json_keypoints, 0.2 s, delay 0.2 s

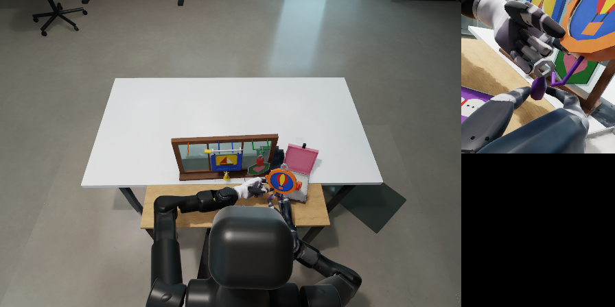R 430 -128 107, 62 79 -6, 77 -58 27, 16, tips 1 92 167, 1 132 180, -12 97 120, -32 101 120, -51 103 118. L 439 -136 179, -30 -94 15, 84 -34 -42, 13, tips -13 114 154, -13 154 160, 5 116 106, 20 117 104, 41 119 104. Camera -81 41 1200, 56 1 -83, 3 -100 1
{"right": {"points": [356.1, -222.0, 114.3, 416.2, -117.3, 102.3, 443.5, -137.9, 112.0], "thumb": [1.1, 92.1, 166.9], "index": [1.3, 132.0, 179.9], "middle": [-12.0, 96.7, 120.1], "ring": [-32.1, 100.8, 119.7], "little": [-50.6, 103.1, 118.4]}, "left": {"points": [475.5, -23.5, 160.2, 453.0, -141.9, 171.8, 425.7, -130.9, 185.6], "thumb": [-12.7, 114.0, 153.9], "index": [-13.1, 153.8, 160.0], "middle": [4.8, 115.9, 106.5], "ring": [20.2, 116.6, 103.6], "little": [41.1, 119.2, 104.4]}}

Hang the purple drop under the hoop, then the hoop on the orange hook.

{"right": {"points": [361.0, -224.7, 119.8, 426.5, -124.2, 109.6, 442.0, -135.8, 114.8], "thumb": [1.1, 92.0, 167.0], "index": [1.3, 132.4, 180.0]}, "left": {"points": [475.5, -23.5, 160.3, 447.8, -139.8, 174.6, 431.0, -133.1, 183.1], "thumb": [-12.7, 113.7, 154.0], "index": [-13.1, 153.3, 159.9], "middle": [4.7, 115.9, 106.2]}}
